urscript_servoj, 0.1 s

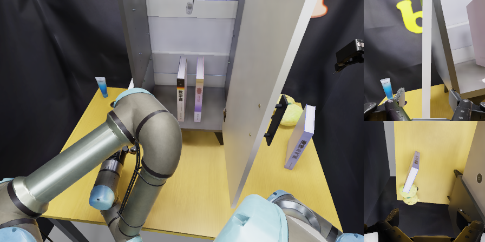R joints 46 -127 110 -96 -71 -40, 377 -417 580, 49 -1 -87, 0 100 -1, 87. L joints 37 -15 134 -294 -39 -169, 513 247 180, 100 -4 -5, -5 -97 -24, 69. Camera -116 -4 908, 69 1 -73, 2 -100 0
servoj([0.7980, -2.2148, 1.9223, -1.6747, -1.2342, -0.6945]) # right
rq_move(1) # right
servoj([0.6476, -0.2633, 2.3307, -5.1366, -0.6816, -2.9438]) # left
rq_move(53) # left

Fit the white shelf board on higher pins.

rq_move(60) # left
